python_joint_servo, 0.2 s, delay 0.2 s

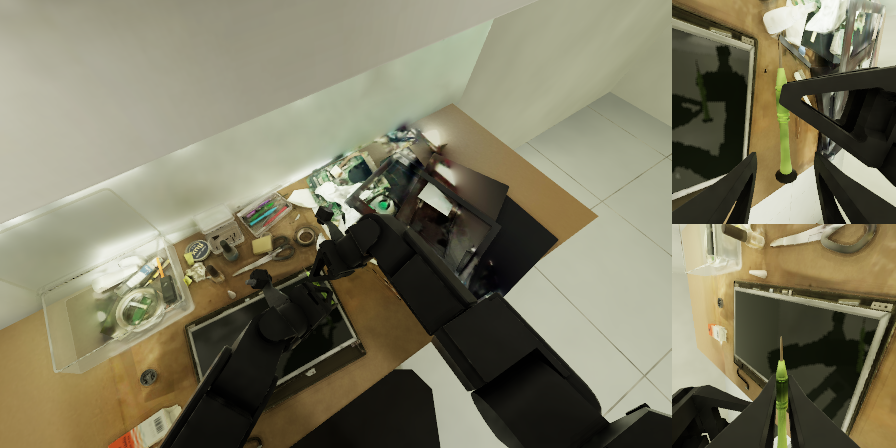R joints -14 1 31 -72 -53 10 78, 430 68 118, -24 68 -69, 42 -57 -71, 9. L joints -17 -10 -26 110 67 40 -25, 378 56 128, 55 -46 -70, 41 -57 71, 44. Torso joints 0. Base. Camera 217 26 694, 50 0 -86, 0 -100 0
right.servo_j([-0.243, 0.024, 0.544, -1.256, -0.927, 0.172, 1.365])
right.gripper.move(0.009)
left.servo_j([-0.294, -0.178, -0.459, 1.927, 1.176, 0.701, -0.436])
left.gripper.move(0.044)
torso.move(0.000)
base.move(0.000, 0.000, 0.000)

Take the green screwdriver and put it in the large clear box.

right.gripper.move(0.000)
left.servo_j([-0.266, -0.155, -0.459, 1.863, 1.176, 0.667, -0.425])
left.gripper.move(0.025)
